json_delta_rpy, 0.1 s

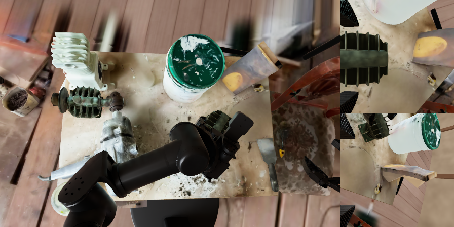R 292 -309 255, 71 34 -61, 43 -90 0, 105. L 366 -61 104, 44 -31 -84, -57 -82 0, 105. Camera 288 199 859, 17 -12 -98, -1 -99 12

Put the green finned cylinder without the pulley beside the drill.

{"left": {"position": {"x": 4.6, "y": -3.1, "z": -7.8}}}
